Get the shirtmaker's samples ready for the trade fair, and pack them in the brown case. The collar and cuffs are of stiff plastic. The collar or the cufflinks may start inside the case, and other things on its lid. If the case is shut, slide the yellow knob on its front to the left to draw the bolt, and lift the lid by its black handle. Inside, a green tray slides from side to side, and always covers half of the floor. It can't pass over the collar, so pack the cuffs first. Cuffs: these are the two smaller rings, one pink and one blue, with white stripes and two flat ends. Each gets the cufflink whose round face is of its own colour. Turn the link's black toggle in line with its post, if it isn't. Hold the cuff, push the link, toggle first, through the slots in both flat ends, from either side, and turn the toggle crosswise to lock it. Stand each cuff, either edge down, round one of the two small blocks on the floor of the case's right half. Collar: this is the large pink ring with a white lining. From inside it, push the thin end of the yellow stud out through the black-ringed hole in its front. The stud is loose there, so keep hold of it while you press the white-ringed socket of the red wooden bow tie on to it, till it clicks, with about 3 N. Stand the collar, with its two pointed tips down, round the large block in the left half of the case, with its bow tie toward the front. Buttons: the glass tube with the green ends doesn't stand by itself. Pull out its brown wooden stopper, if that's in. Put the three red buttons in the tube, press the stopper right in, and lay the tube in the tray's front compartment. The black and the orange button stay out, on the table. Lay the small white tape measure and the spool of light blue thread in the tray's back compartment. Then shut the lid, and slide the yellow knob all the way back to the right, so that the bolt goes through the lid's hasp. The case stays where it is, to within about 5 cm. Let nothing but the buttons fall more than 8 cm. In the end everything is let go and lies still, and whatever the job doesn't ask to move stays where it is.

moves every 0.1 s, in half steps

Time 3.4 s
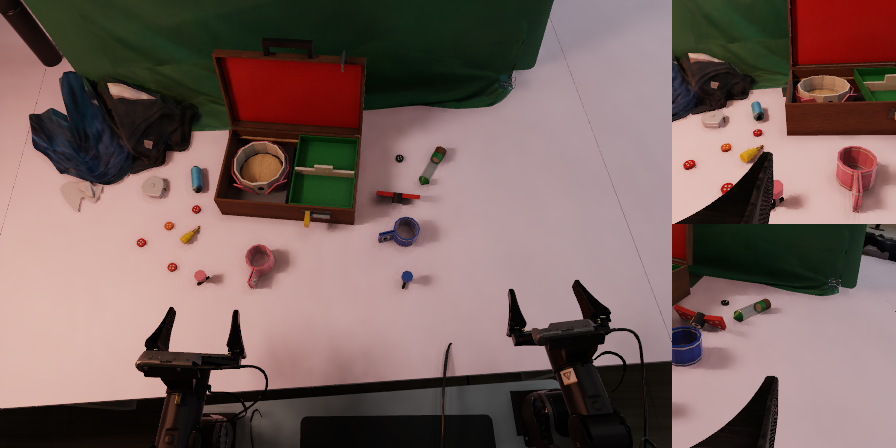C565 R587688307494521598598485510100 L443684296503516599600505496100

R498500504494500500500 L505482512498504504460
R498500506486500501500 L512462525497508510460
R495500510478500500500 L525442542499514514460
R495494514476500498500 L534428553503518514476
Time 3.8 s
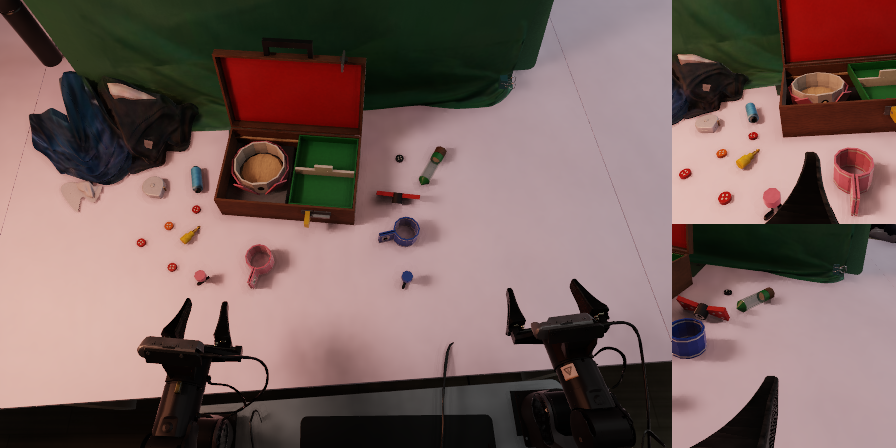C565 R586689308493529595599488511100 L445681300507521597599509491049

R495496516474502498500 L540428557503520514489
R497496512482502499500 L531446542503514510500
R497496510480502499500 L539458543503516510500
R495498512476502498500 L551464548501520510500
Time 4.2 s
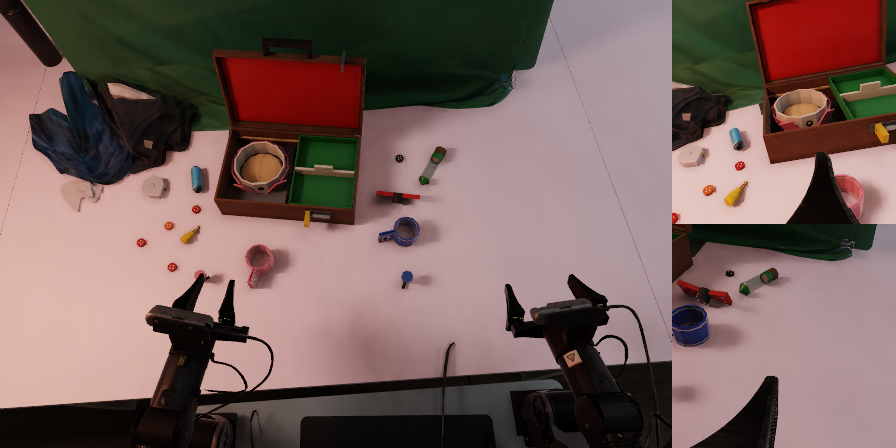C565 R585689310493541591599489512100 L451674307515524596597515481043

R495498514472502498500 L562462557501526512500
R495496512480502497500 L547466544503518508500
R495498512480502497500 L551474542502520506500
R495498514478502496500 L561484545500524506500
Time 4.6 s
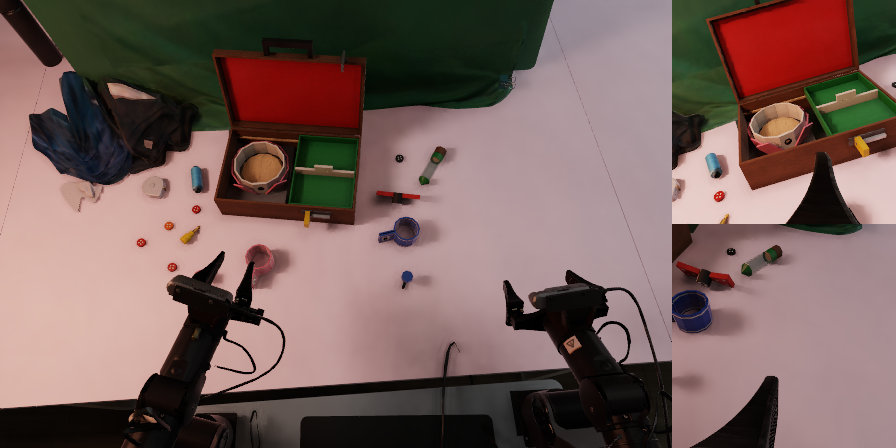C565 R585689311493552585599491514100 L460671315525527593593520469043

R495498514474502498500 L575486550497528508500
R497496512480504497500 L557484538500522504500
R497498512480502497500 L560490534500522502500
R497498514476502498500 L568500535498526502500
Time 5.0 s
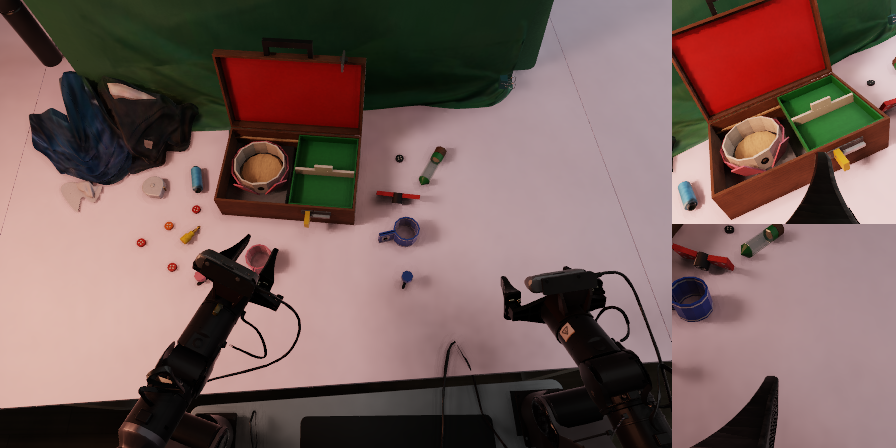C565 R584689313494563578599492513100 L469671321534531589587524458043

R497498516472500498500 L581504538494530502500
R497498512480500499500 L564500527496524500500
R495500510478498498500 L567506521494526500500
R497500512476500498500 L573516519492526499500
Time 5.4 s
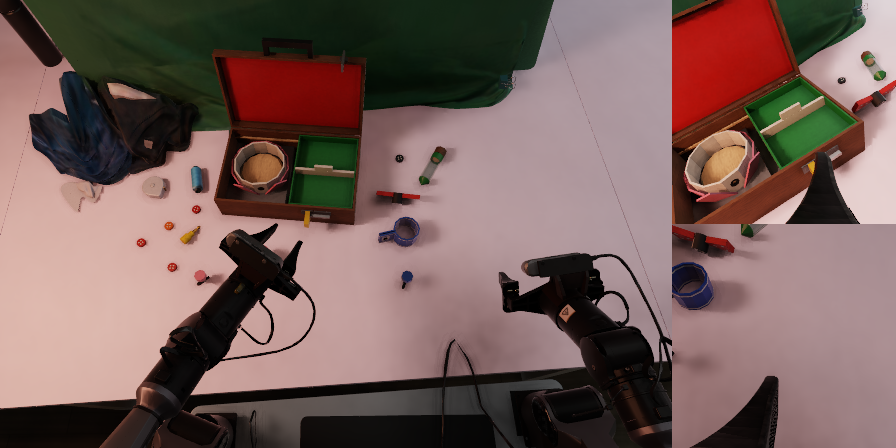C565 R583689315495572569599494514100 L479674326545536582580525445043

R495498514472500498500 L587522520490530499500
R497498510480500499500 L567514515494522498500
R497500510480500499500 L566518509492522497500
R497500512476500498500 L570526507490524499500
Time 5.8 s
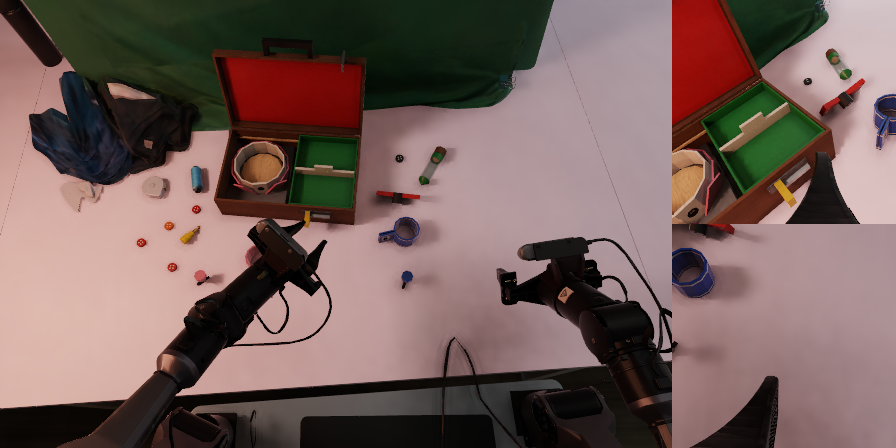C565 R582688316495580560599496514100 L490679329554541573572523434043

R495500514472500500500 L582534508488528501500
R497500510478498500500 L564524505492522499500
R499500508484498499500 L560528498490522499500
R500500506486498499500 L565534495488524499500
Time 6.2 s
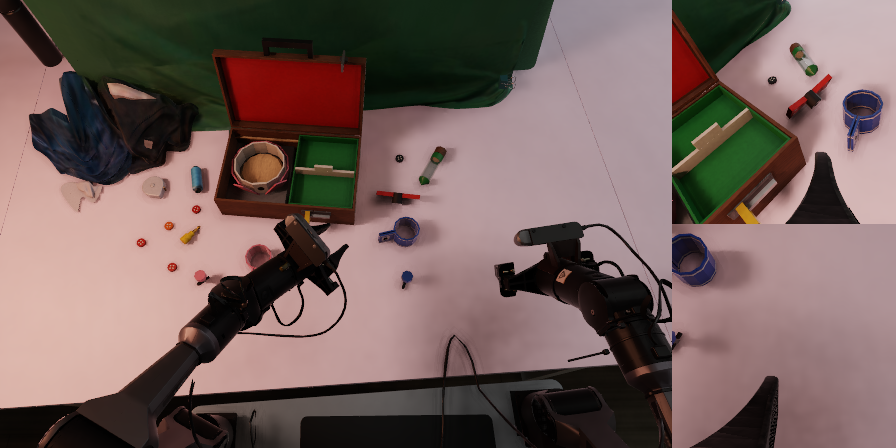C565 R582688317495586550599498515100 L500685329562547563562521424043

R499500508486500499500 L577544494484526501500
R500500506490500499500 L559532494490520499500
R500500504494500500500 L557534490488520499500
L559542484486522501500
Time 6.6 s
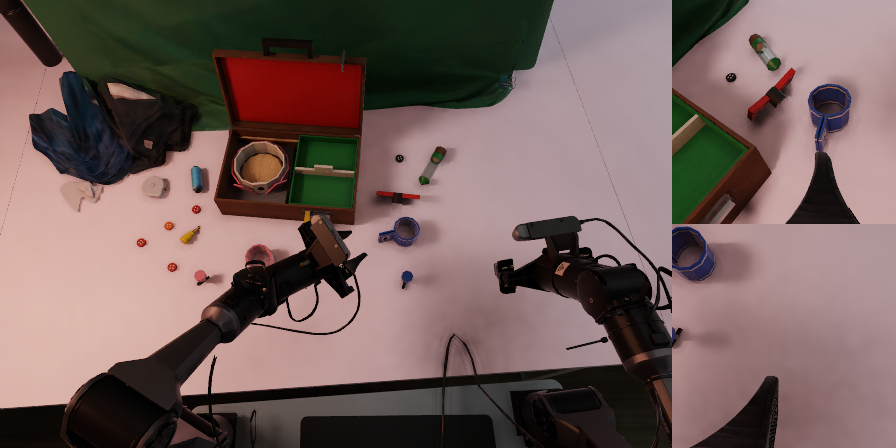C565 R582689318495589546599498515100 L509693328567553552552516416043

L568550481484526503500
L551536484488520501500
L547536481488518501500
L546538479486518501500
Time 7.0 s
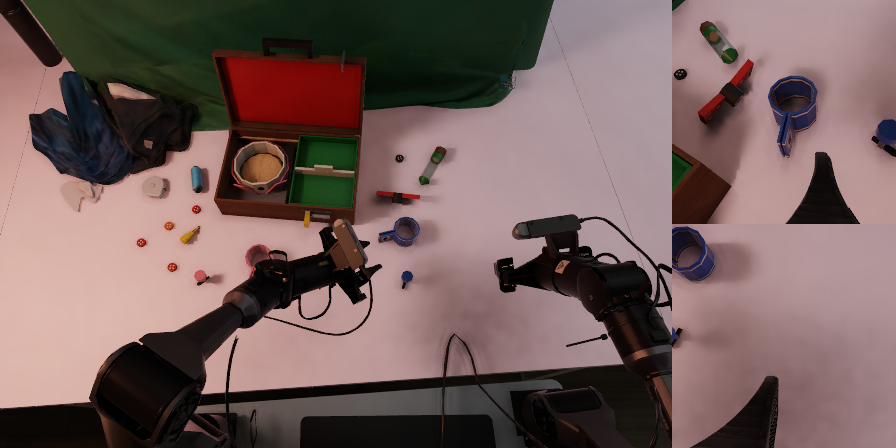C565 R582688318495589545599498515100 L516701326571558540542511410043

L546540477486518501500
L540536479488516501500
L535528483490514499500
L529520486490512499500
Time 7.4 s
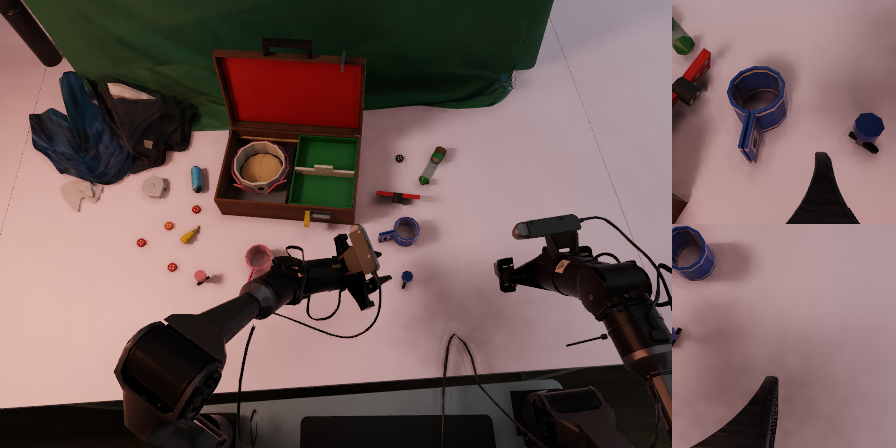C565 R582688318495589545599498515100 L521708323572562530534506406043

L525516488492510499500
L521512488494508500500
L519510487494506498500
L519510489494506498500
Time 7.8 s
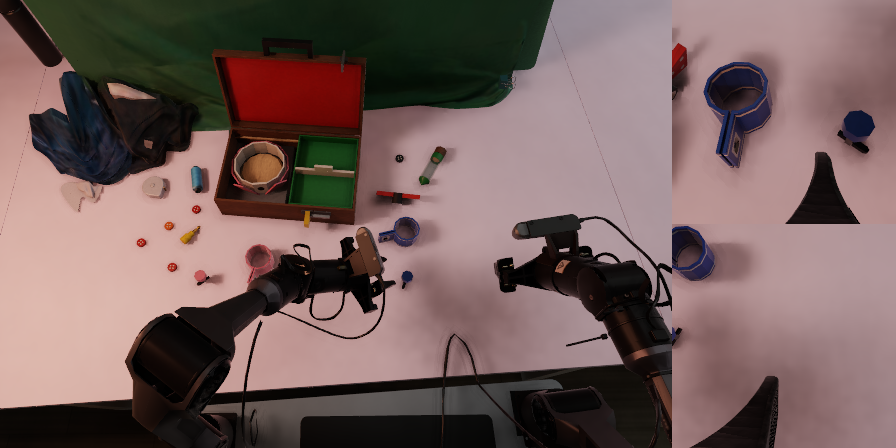C565 R582688318495589545599498515100 L523710321573564525530504405043

L519510491494506498500
L519508491494506500500
L515504493
L510500495
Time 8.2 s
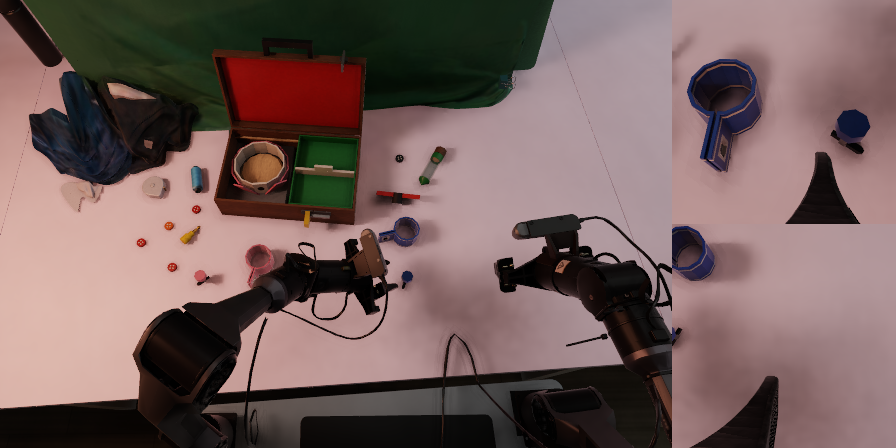C565 R582688318495589545599498515100 L525712320573565522527502404043

L508498497
L508496497
L508496497
L508496497
L508496497
L508496497
L508496497
L508496499
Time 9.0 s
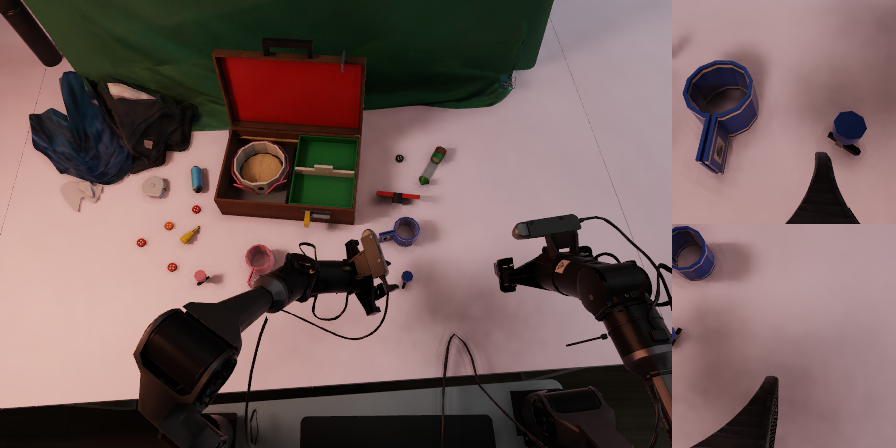C565 R582688318495589545599498515100 L525712320573565521527501404043

L506498500
hold
hold
hold
L512508501500502498500
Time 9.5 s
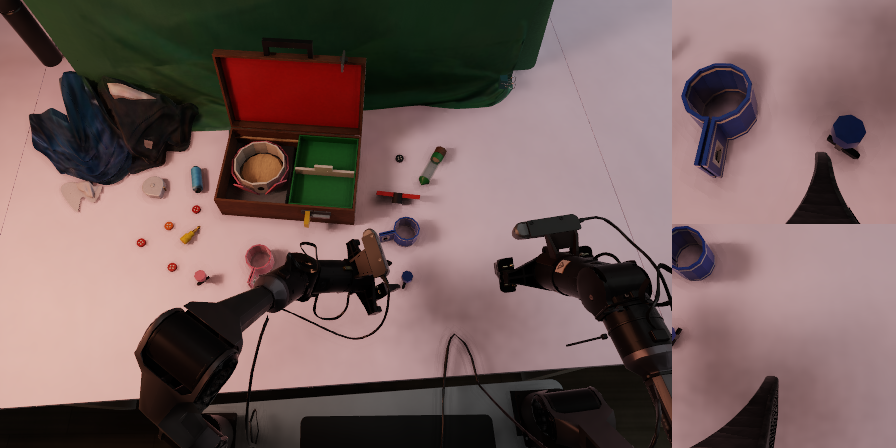C565 R582688318495589545599498515100 L526712320574564521527501404043

L522516504500504498500
L528520506
L525518508500504498500
L522514508
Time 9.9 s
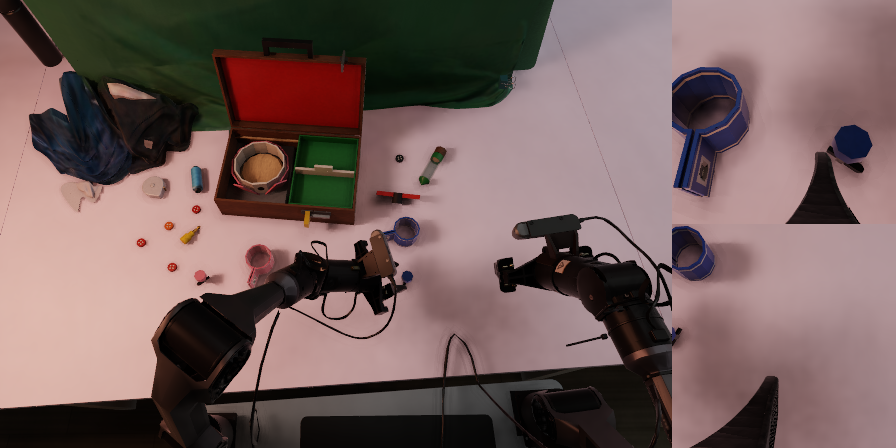C565 R582688318495589545599498515100 L530716321574564519525499403043

L518512505
L516510503
L514508505
L514508507
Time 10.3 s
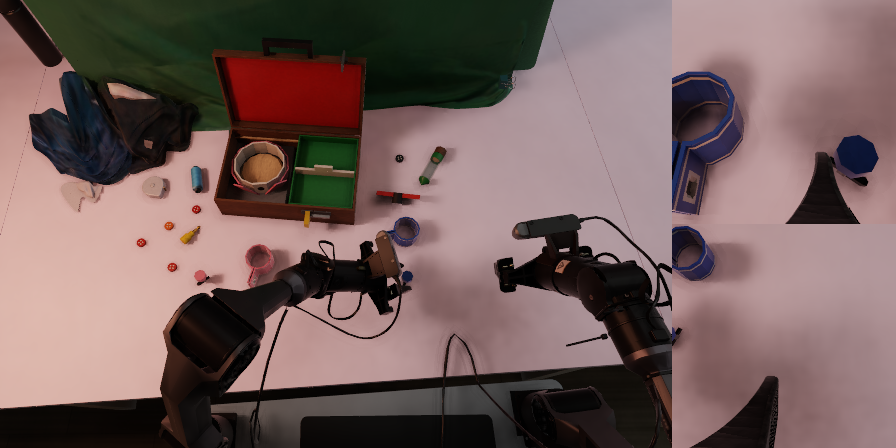C565 R582688318495589545599498515100 L532718321575564518524499403043

L514508507
L510508507
L504504506
L500502506
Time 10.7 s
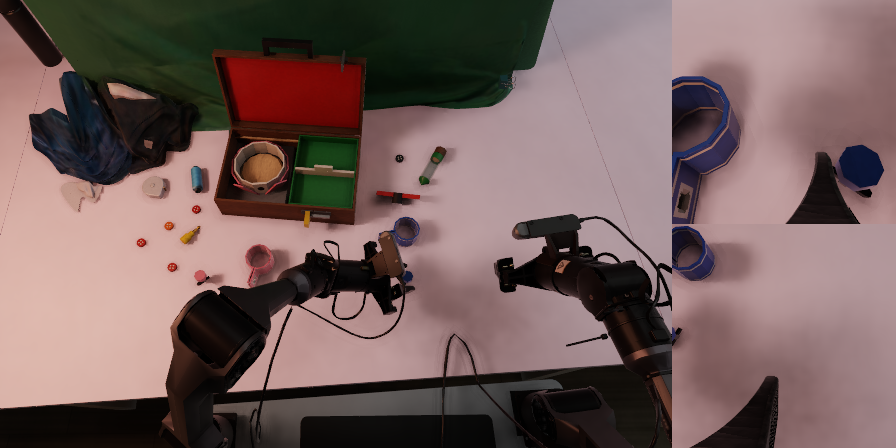C565 R582688318495589545599498515100 L534719321575564517524499403043

L498500506
L498500506
L498500506
L498500504
L498500504
L498500504
L498500504
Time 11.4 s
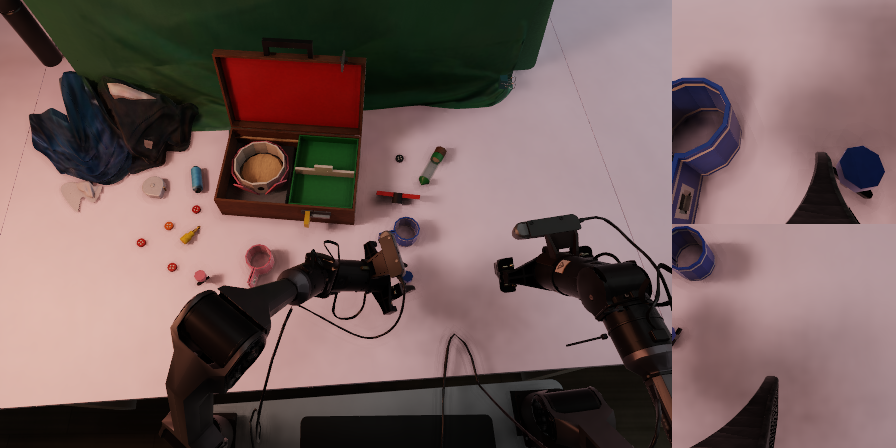C565 R582688318495589545599498515100 L534719321575563518524499403043

L498502504
L498502504
L498500504
L498502504
L498502504
L498502504
L498500504
L498500504
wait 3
R500500500500500500494 L498500502502500500494
R500500500500500500494 L500500502502500500494
R500500500500500500488 L500500500500500500488
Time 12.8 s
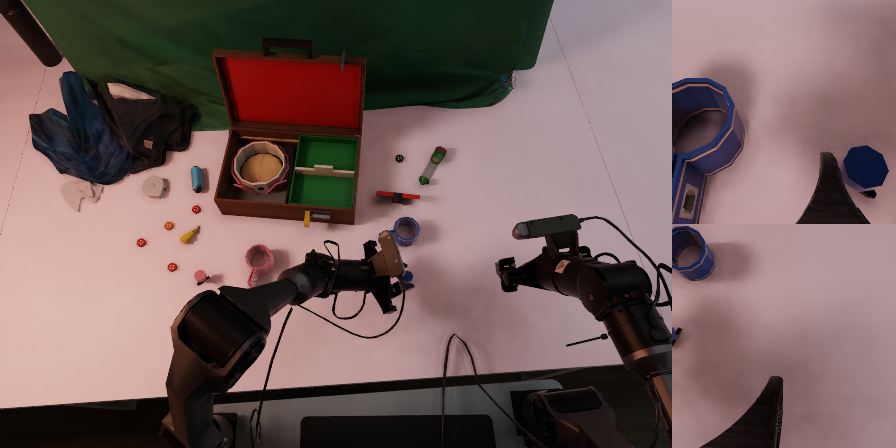C565 R582688318495589545599498515092 L534719322575564518524500403035

R500500500500500500488 L498500500500500500488
R500500500500500500488 L500500500500500500488
R500500500500500500488 L500500500500500500488
R500500500500500500488 L498500500500500500488
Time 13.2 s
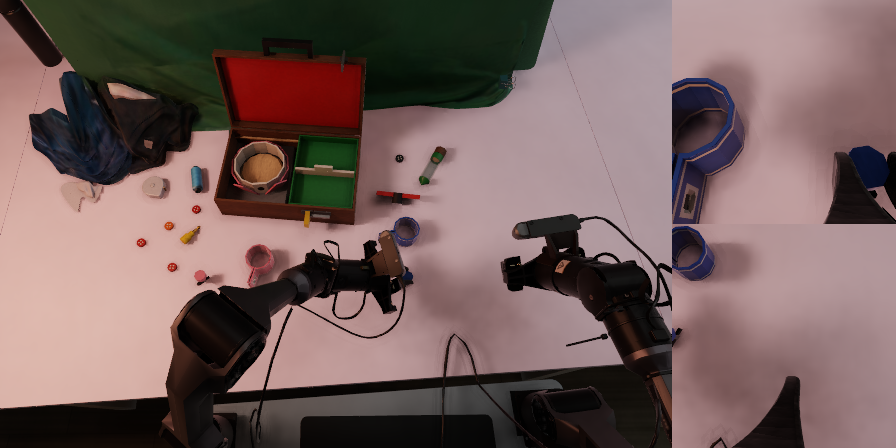C565 R582688318495589545599498515073 L534719322575564518524500403022

R500500500500500500488 L500500500500500500488
R500500500500500500488 L500500500500500500494
R500500500500500500488 L498500500500500500494
R500500500500500500488 L498500500500500500494
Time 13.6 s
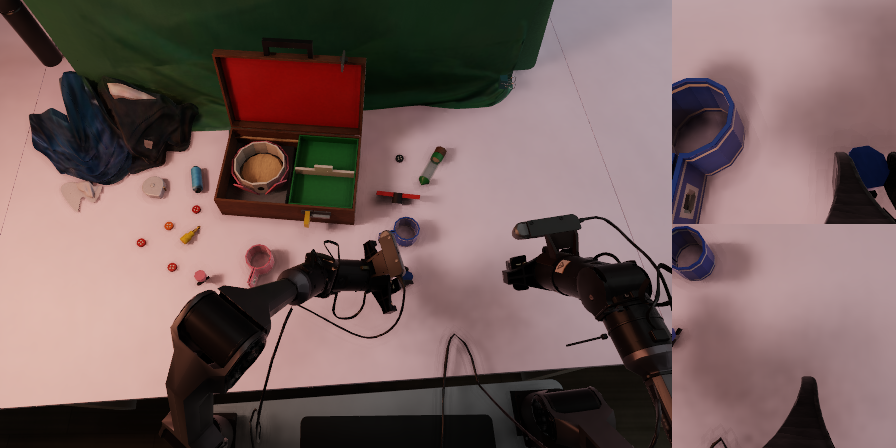C565 R582688318495589545599498515055 L534719322575564518524500403022

R500500500500500500488 L500500500500500500504
R500500500500500500488
R500500500500500500488
R500500500500500500488
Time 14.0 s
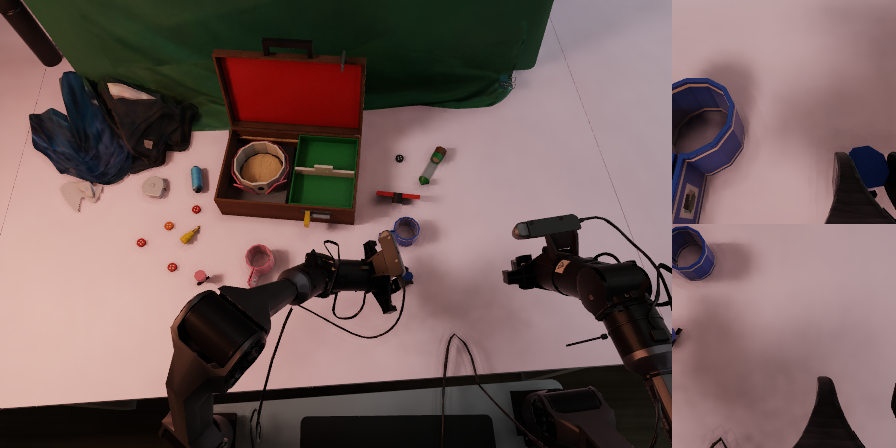C565 R582688318495589545599498515036 L534719322575564518524500403022

R500500500500500500493
hold
hold
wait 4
L498486500
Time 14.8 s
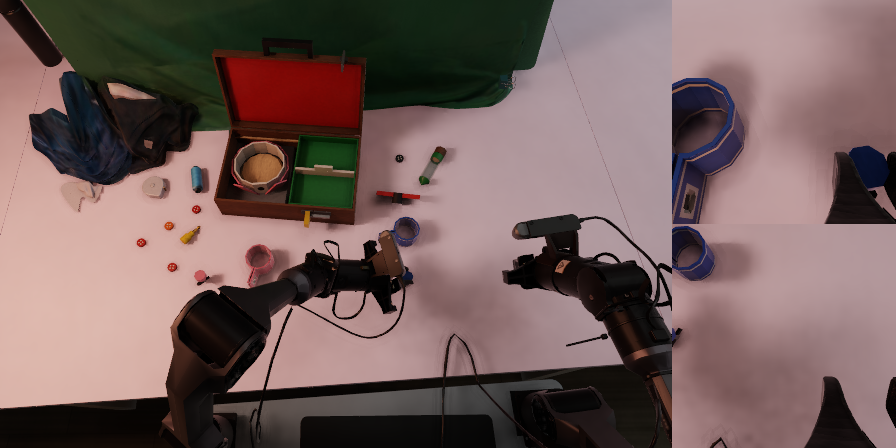C565 R582688318495589545599498515032 L534719322575564518524500403022

L498474500
L500462500510502505500
L500454500518504507500
L504464500529506514500
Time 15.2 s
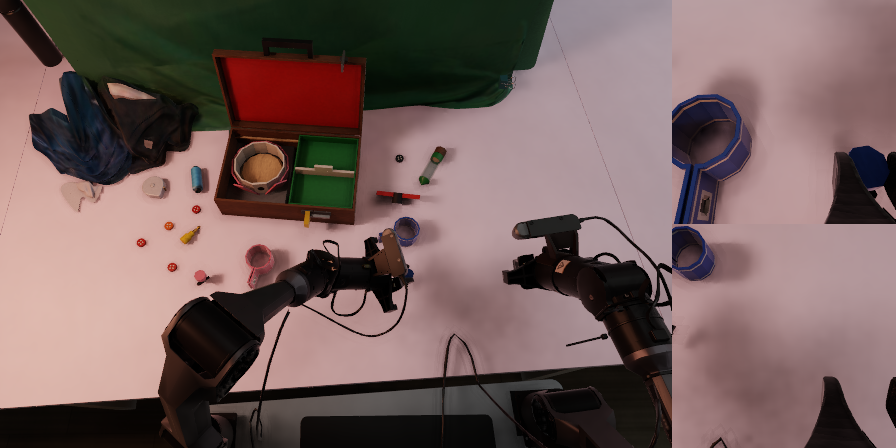C565 R582688318495589545599498515032 L534714322573565521523506403022

L508476499535508519500
L510486499540512523500
L512488499542514525500
L514488497542514525500
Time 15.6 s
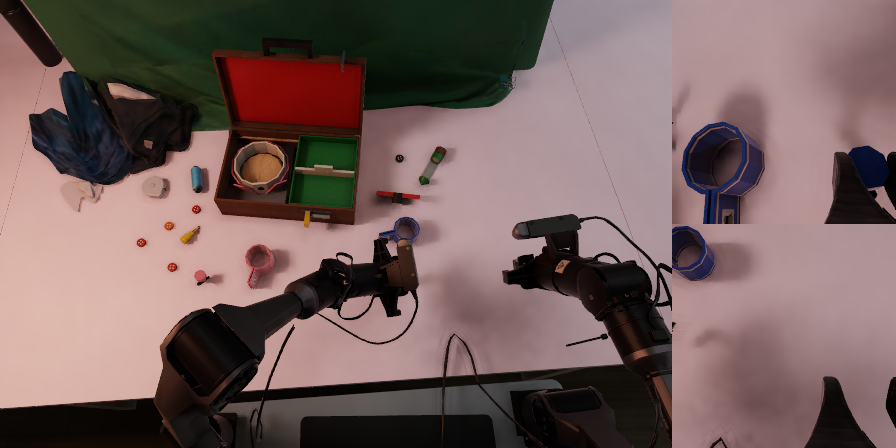C565 R582688318495589545599498515032 L536713321566569530514528405022

L516488495540514525500
L518490495540516525500
L519490493538514525500
L521490491538516525500
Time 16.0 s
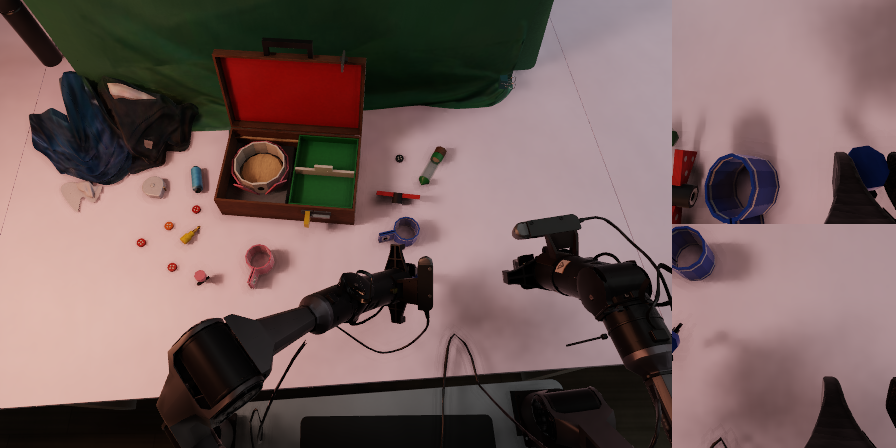C565 R582688318495589545599498515032 L539712319560570538499548412022

L521494489538516527500
L521496489538516529500
L523502490538516531500
L523504488536516531500
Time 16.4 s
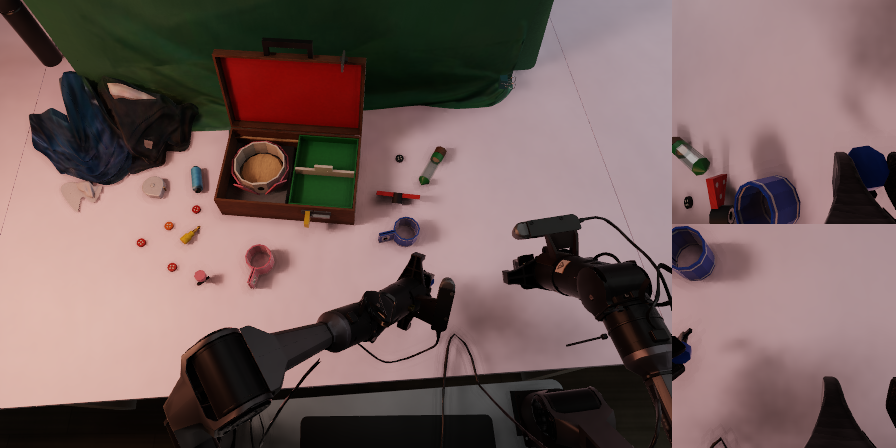C565 R582688318495589545599498515032 L544712317554570547482564426022

L523504486536516531500
R492492501494498500500 L525504486534514531500
R486486503488498497500 L525504486534514531500
R470480504476496496500 L527506484534514533500
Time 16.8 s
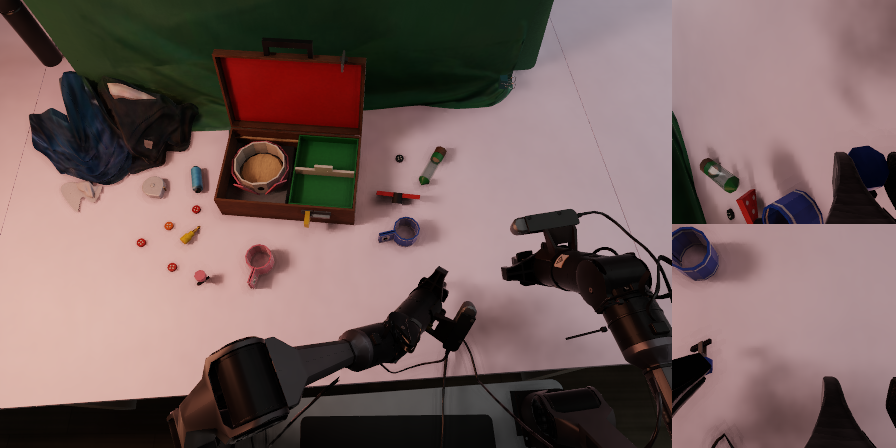C565 R580687319494591542599499516032 L549713314547569556463572442022

R458480503468496494500 L527506484534512533500
R448508500469494492500 L527506484534510533500
R444540498471494490500 L525504484532510530500
R458542495480496493500 L517502489524506522500
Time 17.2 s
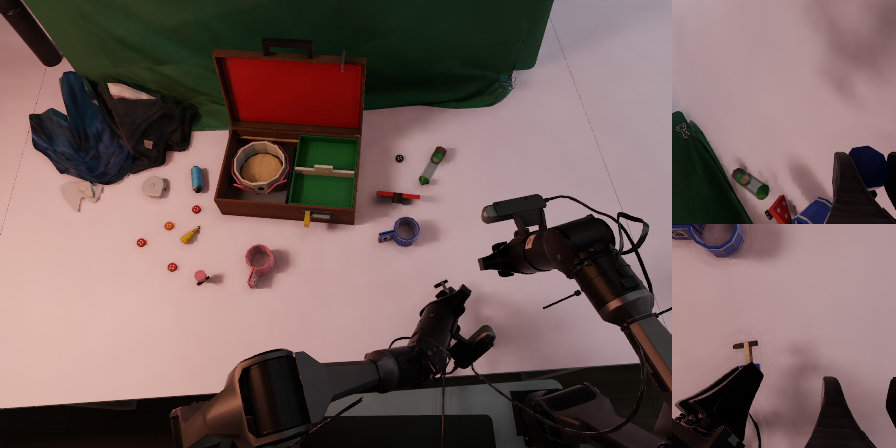C565 R571689320496597525598499520032 L554714310540566564447574458022

R460550495484496493500 L515502489522506522500
R458556497486494493500 L517502489522506522500
R456558499486494493500 L517500489522506522500
R458558501488494493500 L517502489521504520500
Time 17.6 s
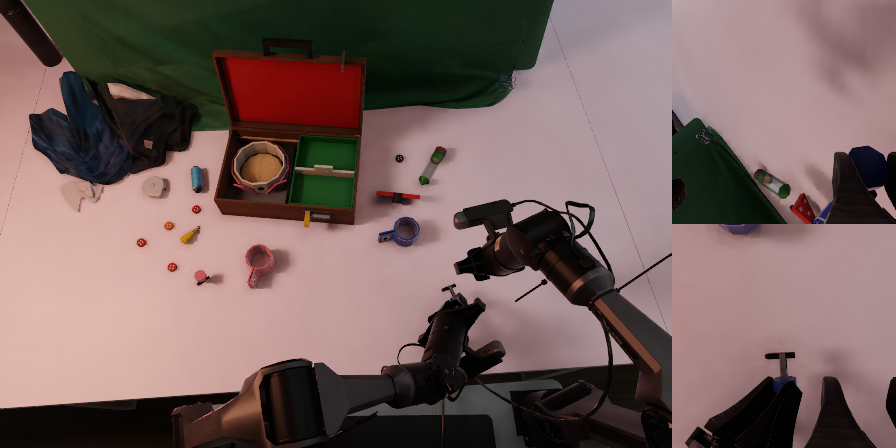C565 R564697319499599516597497524032 L557715308536562570437571469022

R462554499490496493500 L515500491519502517500
R468548500492496493500 L513500493519502517500
R474540500494496496500 L510500495515502515500
R478532498496496496500 L506500496513502511500
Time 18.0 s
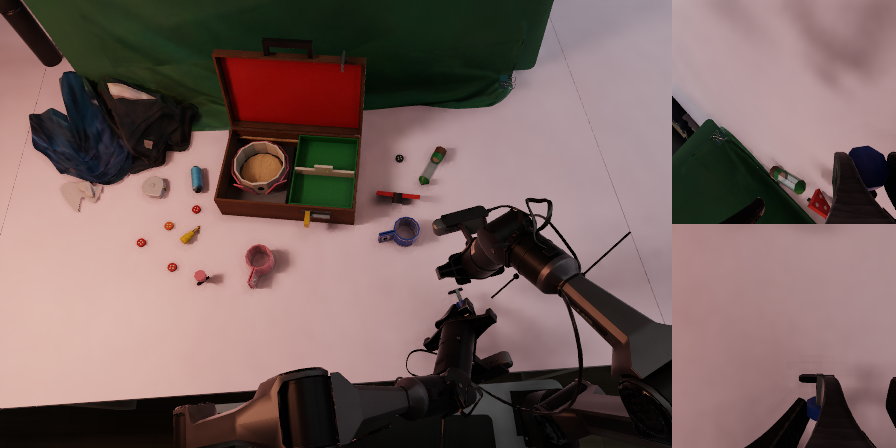C565 R559705319501599510596496526032 L560716306532559574430568476022

R486520499 L502498498509500509500
R488516499498498498500 L502498498508500507500
R490516501 L504496500508500507500
R488516501498498498500 L506498498508500507500
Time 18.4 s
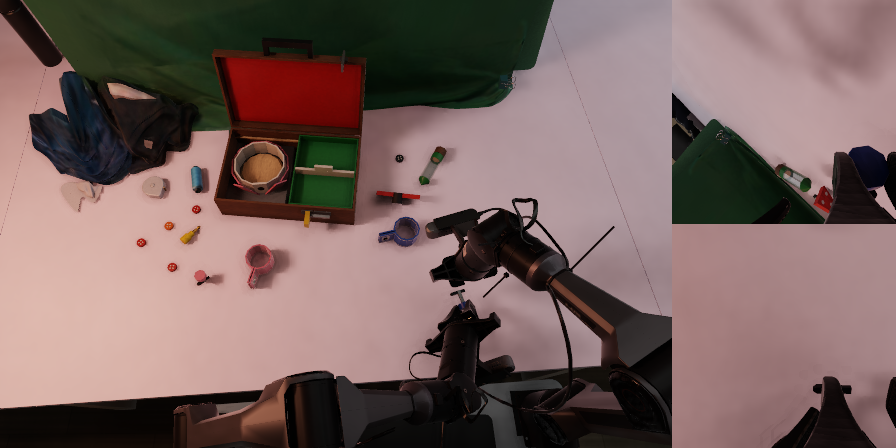C565 R557708319502600508596496527032 L561716305531558576428566479022

R486514503 L504498498508500507500
R486514503500498498500 L504500498510500507500
R486512503 L504498498508500505500
R490508501 L502498500506498504500
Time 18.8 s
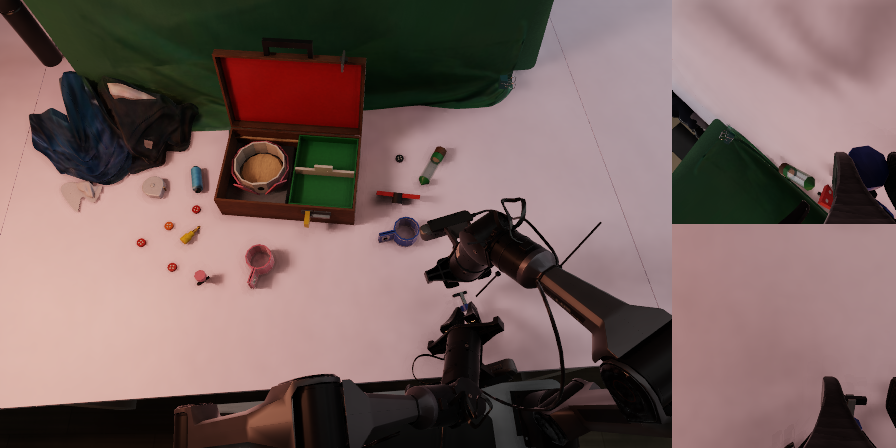C565 R555710319503600506596495528032 L562717305529557577426564481022

R494504502 L500496502
R496500502 L498494504
L498496502
L498496502
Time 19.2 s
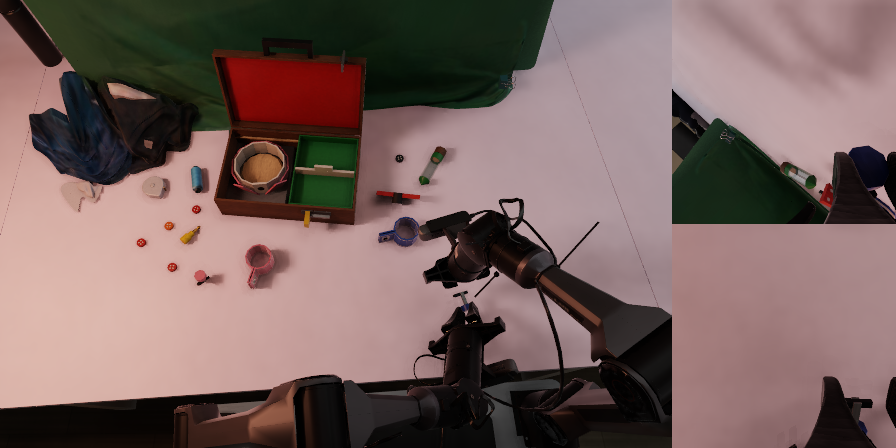C565 R555710319503600506596495528032 L562717305529556578425564481022

L498496502
L498496502
L498496502
L498498502
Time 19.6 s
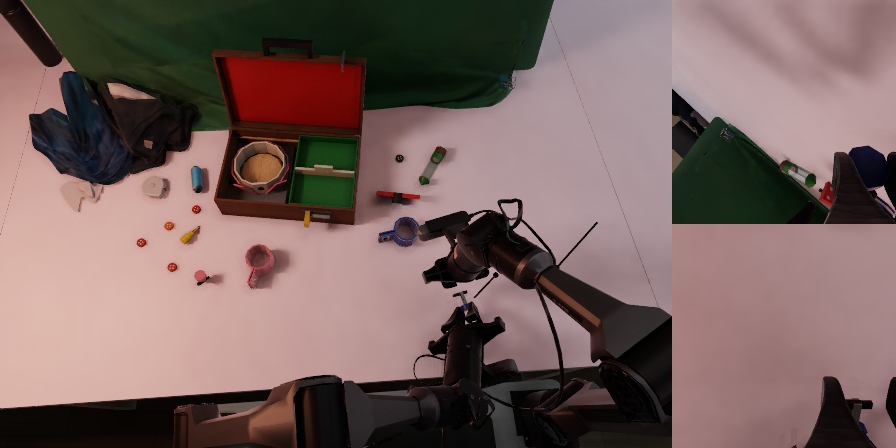C565 R555710319503600507596495528032 L562717305528556578425564481022

hold
hold
hold
R504520496
R504540494500500502500
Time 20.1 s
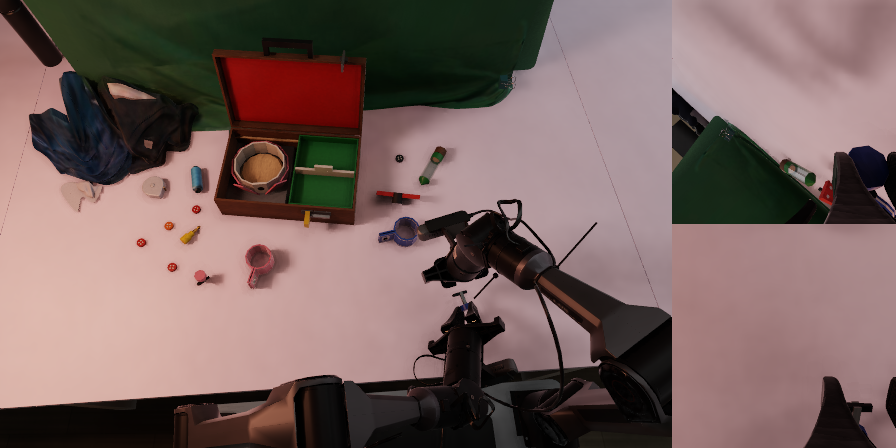C565 R555711319503600508596495528032 L562717305528556578425564481022

R509550487
R511550481
R512534473
R510520469
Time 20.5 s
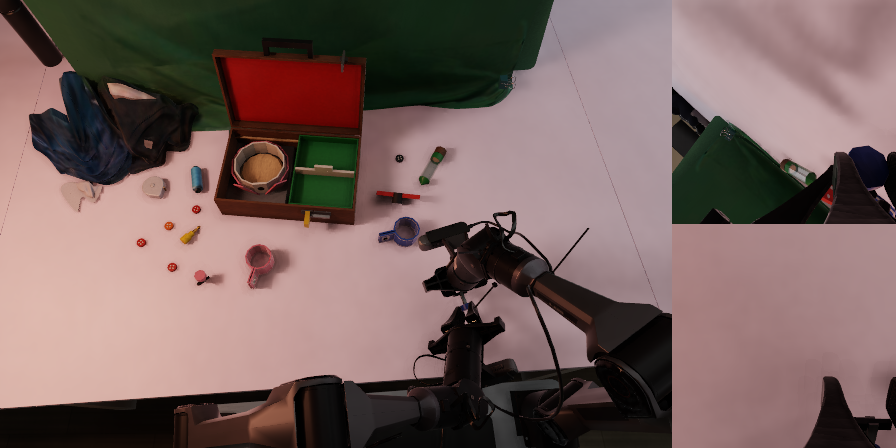C565 R556718317502600508596495528032 L562717305528556578425564481022

R508510475
R508502478
R509500481
R512502477
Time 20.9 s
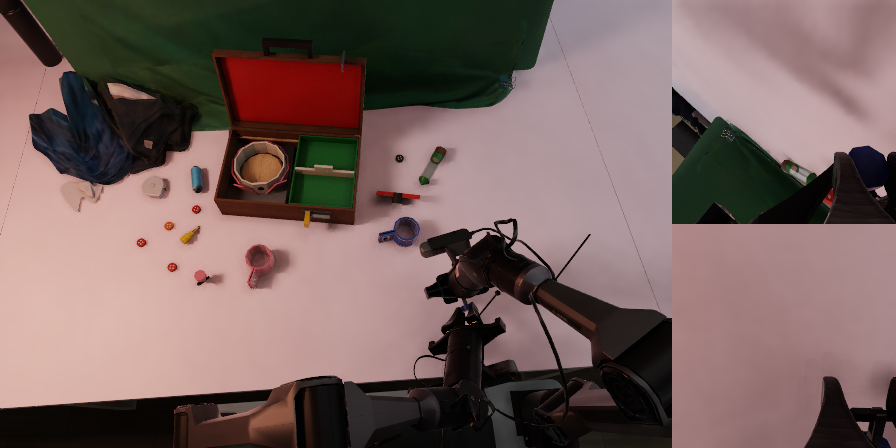C565 R556719314502600509596496528032 L562717304528556578425564482022

R509502481
R515502485 L498498504
R519502489 L498498504
R523502490 L498498504
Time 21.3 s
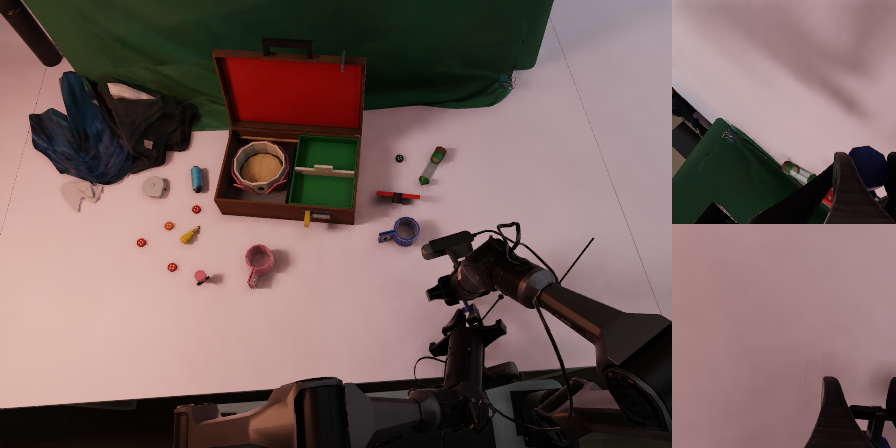C565 R557719314502600509596496528032 L562717304529556578425564482022

R521502489 L498498504
R517502489 L498498506
R511502489 L498500504
R511502491 L498498504
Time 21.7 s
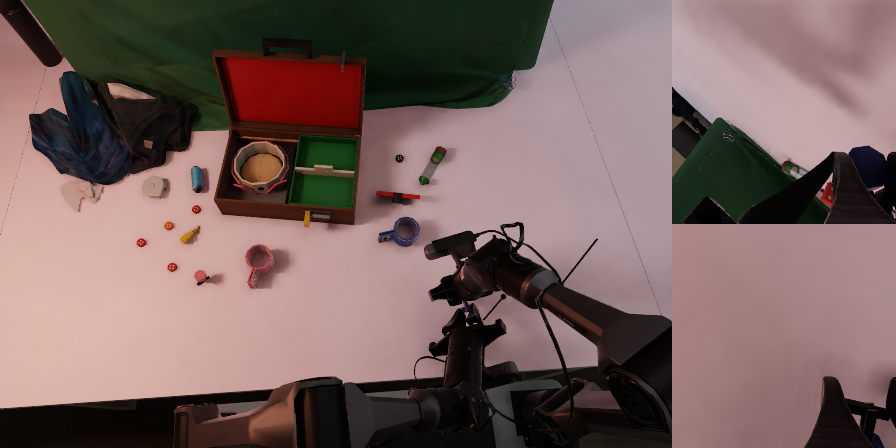C565 R558719313502600509596496528032 L562717304528556578425564482022

R509502491
R509502491
R509502491
R509500491
R509500491
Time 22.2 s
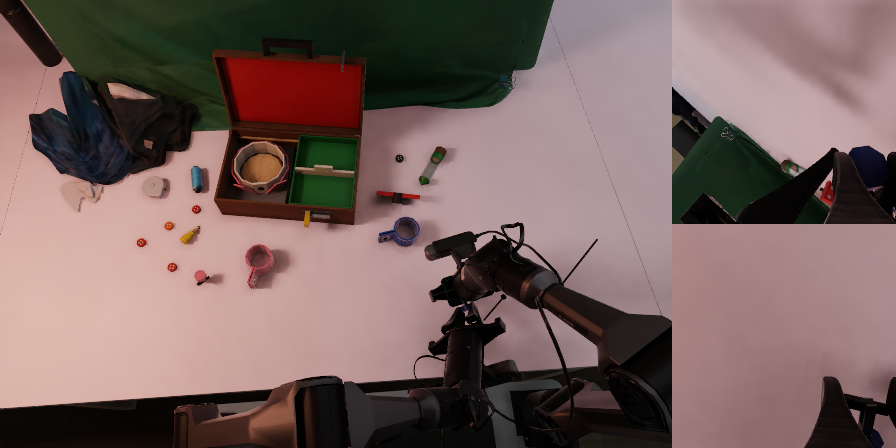C565 R559719313502600509596495528032 L562717304528556578425564482022

R507500492
R507500492
R507500492
R506500494
R506498494
R506498494
R504498494
R504498494
R504498494
R504498496
R504500496
R504500496
R504500496
R504500494
R504500494
R504500496
R504500496498502500494
R504500496498502500494
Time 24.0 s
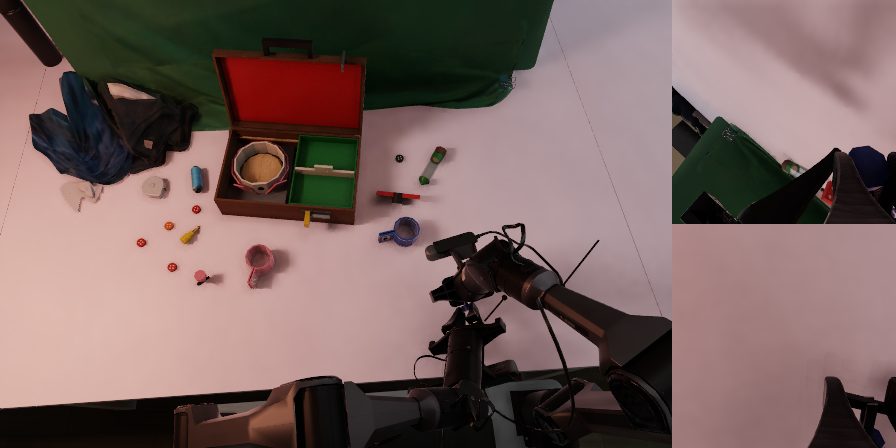C565 R559719313502600509596496528029 L562716304528556578425564482022

R504500496498500500488
R504500496498500500494
R504500496498500500488
R504500496498502500494
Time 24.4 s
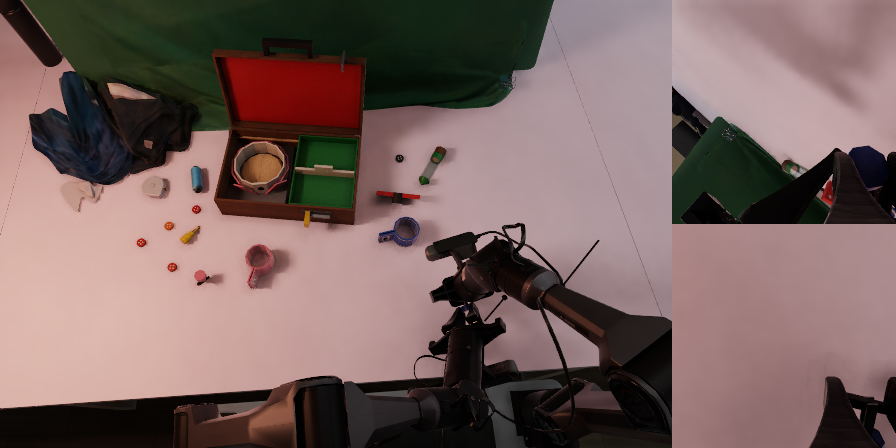C565 R559719313502600509596496528029 L562716304528556578425564482022

R504500496498502500494
R504500496498502500494
R504500496498502500504
R504500496
R504500496
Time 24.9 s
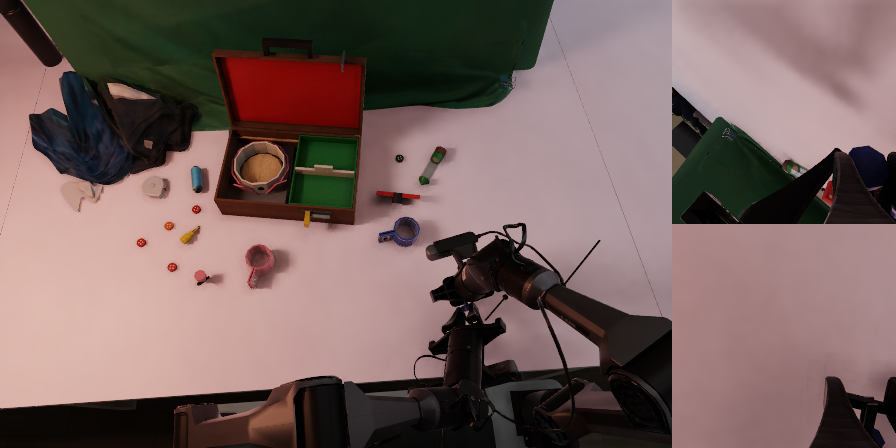C565 R559719313501600508596496528029 L562716304528556578425564482022

R504500496
R504502496
R504502496
R502502498
hold
hold
hold
R502502498
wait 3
R502500498500500498514
R502500498500498498508
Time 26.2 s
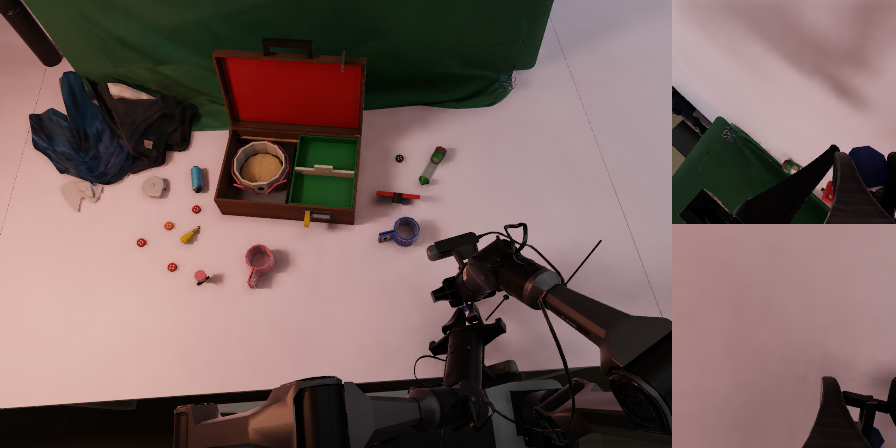C565 R559719312502600507596496527036 L562716304528555578426564482022

hold
R496500504
R496500506
R496500506
R496500506
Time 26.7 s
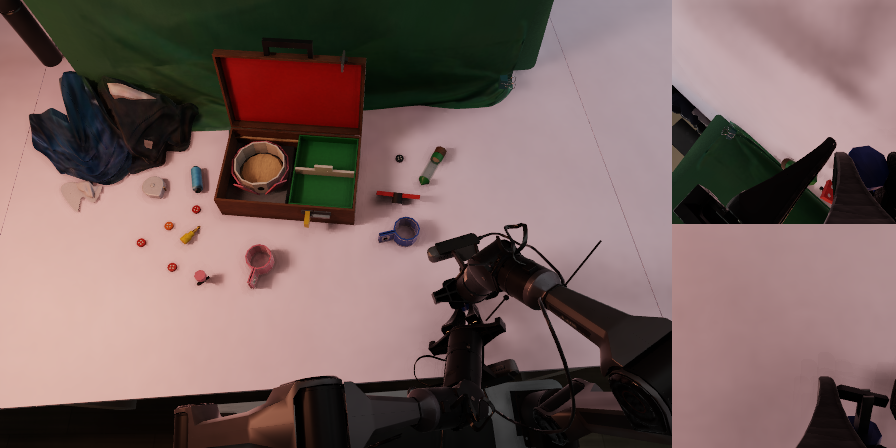C565 R560719312503600507596496528037 L562716305528555578426564481022

R496500506
R496498506
R491494515506500502500
R486490525510500503500
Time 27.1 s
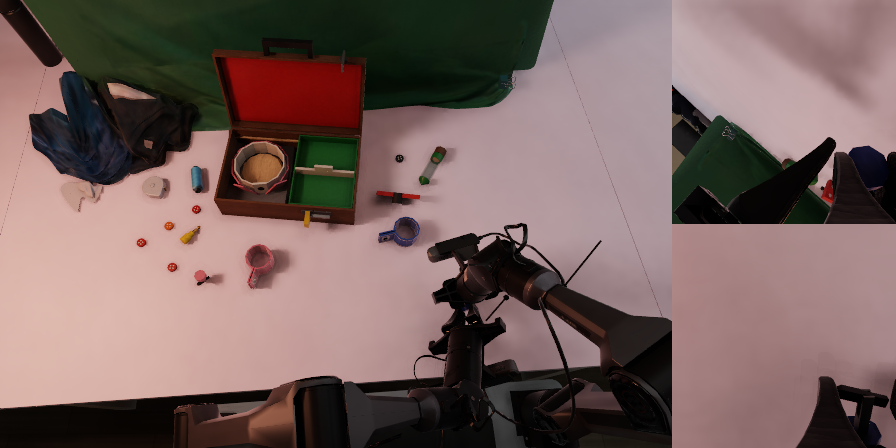C565 R560719312503600507596495528037 L562716305528555578425564482022

R476488526510500503500
R468488526510500503500
R470490522510500503500
R477494514506500502500
